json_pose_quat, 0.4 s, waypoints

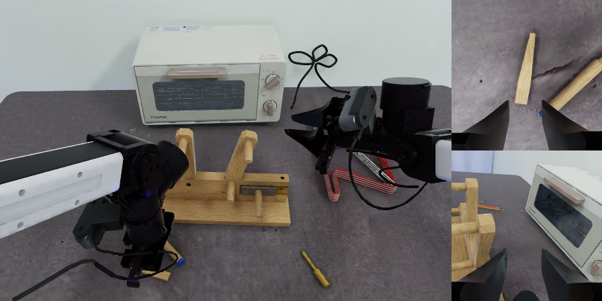R 447 -109 206, 52 82 -25, 86 -48 19, 32. L 280 142 54, 0 0 -100, 99 -15 0, 31. Camera -38 32 606, 73 -3 -69, -3 -100 0
{"right": {"position": [0.447, -0.109, 0.206], "rotation": [0.240, -0.652, -0.450, -0.561], "gripper": 0.032}, "left": {"position": [0.280, 0.142, 0.054], "rotation": [0.001, 0.759, 0.651, 0.000], "gripper": 0.031}}

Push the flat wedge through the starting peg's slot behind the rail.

{"right": {"position": [0.446, -0.108, 0.206], "rotation": [0.241, -0.652, -0.450, -0.561]}, "left": {"position": [0.276, 0.139, 0.010], "rotation": [0.002, 0.809, 0.587, -0.001]}}
